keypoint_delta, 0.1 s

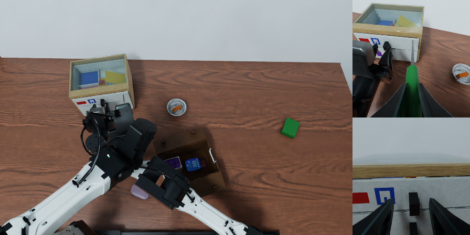R -288 762 438, -11 -9 99, 99 -1 11, 45. L -161 665 325, -24 52 82, 96 -1 29, 15. Camera 879, -1 89 46, 100 1 0

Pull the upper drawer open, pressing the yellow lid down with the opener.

R501507513502500499493499500 L501502498482489501511488510
